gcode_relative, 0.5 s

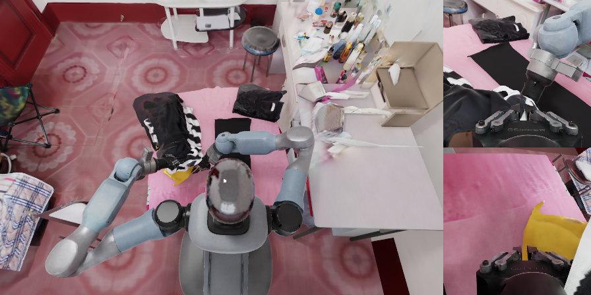R 311 195 22, -23 61 -76, 37 78 51, 10. L 311 209 200, 45 -65 -61, -70 -68 22, 10. Camera -161 13 1259, 45 2 -89, 3 -100 -1

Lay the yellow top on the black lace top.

T1 G91 G1 X-0.2 Y1.5 Z0.0 A0.6 B0.1 C0.0 S13.3
T2 G91 G1 X0.0 Y0.0 Z0.0 A0.0 B0.0 C0.0 S0.0
